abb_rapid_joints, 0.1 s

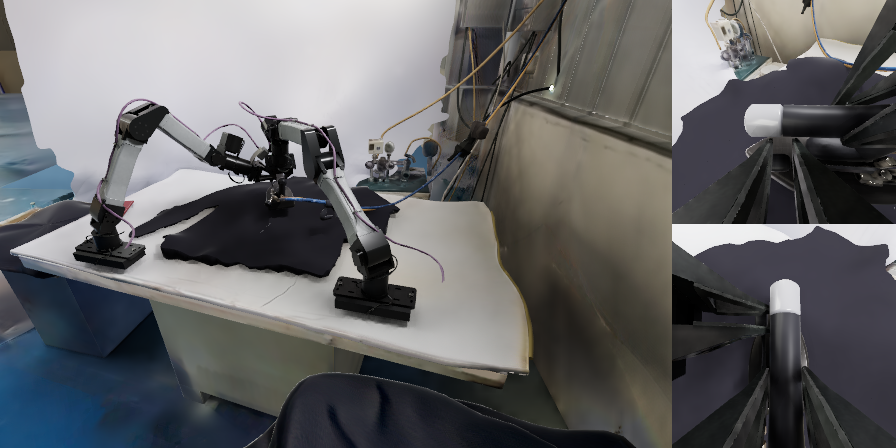R joints 47 145 142 -56 9 15, 434 26 146, 46 26 -85, 49 -87 0, 31. L joints -26 122 75 18 29 15, 474 80 130, 48 -76 -43, -85 -53 -2, 18. Camera -651 -476 595, 85 23 -48, 26 -97 0
T_ROB_R: MoveAbsJ [47.0,144.9,141.7,-55.7,9.1,15.5], vmax, fine, tool0;
T_ROB_R: g_MoveTo 30.9;
T_ROB_L: MoveAbsJ [-25.8,122.4,75.0,18.5,28.5,15.5], vmax, fine, tool0;
T_ROB_L: g_MoveTo 18.3;

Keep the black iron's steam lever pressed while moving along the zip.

T_ROB_R: MoveAbsJ [46.7,142.6,138.9,-54.3,8.4,15.1], vmax, fine, tool0;
T_ROB_R: g_MoveTo 0.0;
T_ROB_L: MoveAbsJ [-23.9,114.6,70.5,14.8,30.1,16.4], vmax, fine, tool0;
T_ROB_L: g_MoveTo 18.2;
